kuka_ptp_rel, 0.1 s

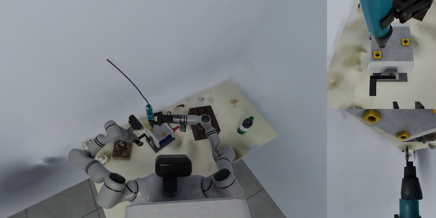R joints 46 108 -87 -63 104 65 104, 428 79 300, 18 97 -18, -98 17 -3, 30. L joints -41 -77 91 116 102 102 174, 315 156 220, 21 -30 -93, -81 -58 0, 34. Camera -146 48 1287, 54 -4 -84, -4 -100 2

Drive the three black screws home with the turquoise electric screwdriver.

R: PTP_REL {A1 -2.21, A2 -0.88, A3 0.22, A4 -2.22, A5 0.46, A6 1.00, A7 0.43}
R: GRIP(0.0)
L: GRIP(34.1)
